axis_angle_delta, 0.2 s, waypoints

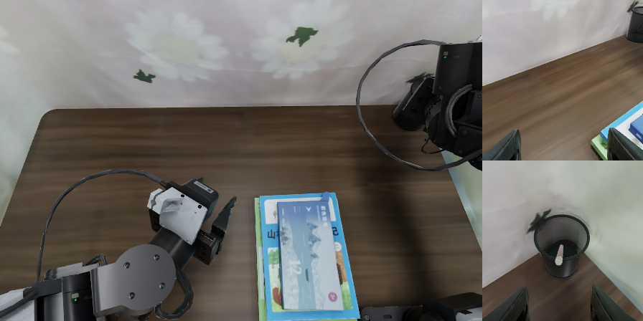R 363 -373 189, 67 -52 -53, -60 -80 3, 44. L 203 32 157, 82 -50 -28, -52 -85 -1, 60. Camera 56 -3 565, 45 -2 -89, -2 -100 1

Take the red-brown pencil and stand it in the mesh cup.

right position: -0.9 0.3 1.1; rotation: -0.02 -0.83 -0.56 1.8; gripper: 4.4
left position: 0.0 0.0 0.0; gripper: 6.0
